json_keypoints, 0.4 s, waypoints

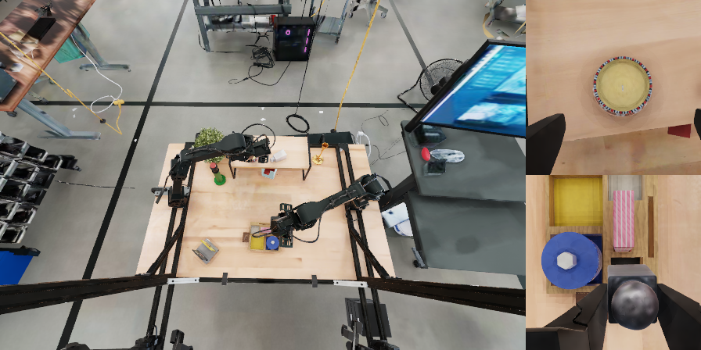R -144 -58 128, 0 35 -94, 100 -3 -1, 28. L 161 79 249, 49 -7 -87, -13 -99 1, 79. Camera -302 11 1037, 42 1 -91, 1 -100 0
{"right": {"points": [-144.1, -99.6, 240.3, -168.2, -57.3, 128.0, -120.3, -58.9, 127.3]}, "left": {"points": [102.1, 87.5, 353.0, 154.8, 29.8, 249.4, 167.8, 127.5, 248.6]}}

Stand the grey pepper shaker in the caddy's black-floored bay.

{"right": {"points": [-142.7, -94.8, 224.6, -161.0, -53.0, 112.1, -124.2, -54.1, 111.7]}, "left": {"points": [102.1, 87.6, 352.9, 154.7, 29.3, 249.4, 168.0, 128.1, 248.4]}}
